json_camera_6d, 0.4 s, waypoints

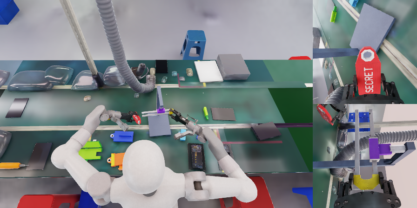R 103 61 1130, -79 -52 34, 1 -56 -83, 54. L -163 102 1265, 76 14 64, -46 81 36, 49. Camera 1244, 2 -55 -84
{"right": {"position": [0.103, 0.061, 1.130], "rotation": [-0.616, 0.652, -0.443, 0.009, -0.556, -0.831], "gripper": 0.054}, "left": {"position": [-0.163, 0.102, 1.265], "rotation": [0.466, 0.568, -0.678, -0.460, 0.811, 0.362], "gripper": 0.049}}

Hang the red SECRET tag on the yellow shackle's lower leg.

{"right": {"position": [0.103, 0.061, 1.130], "rotation": [-0.615, 0.652, -0.443, 0.008, -0.557, -0.831], "gripper": 0.013}, "left": {"position": [-0.153, 0.107, 1.233], "rotation": [0.399, 0.134, -0.907, -0.182, 0.981, 0.064], "gripper": 0.007}}
